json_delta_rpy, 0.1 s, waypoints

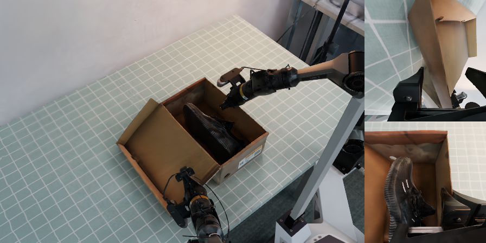R 360 -95 108, 51 1 -86, 3 -100 0, 5. L 196 193 81, 71 -38 -60, 67 11 73, 97. Camera -192 521 1042, 49 -37 -79, -60 -80 0

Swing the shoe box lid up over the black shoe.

{"right": {"position": {"x": 1.1, "y": -1.5, "z": 0.0}, "rotation": {"roll": -0.2, "pitch": 0.1, "yaw": -0.1}, "grip": 0.00}, "left": {"position": {"x": 3.2, "y": 16.8, "z": 32.8}, "rotation": {"roll": 9.6, "pitch": -5.3, "yaw": -4.5}, "grip": 0.97}}
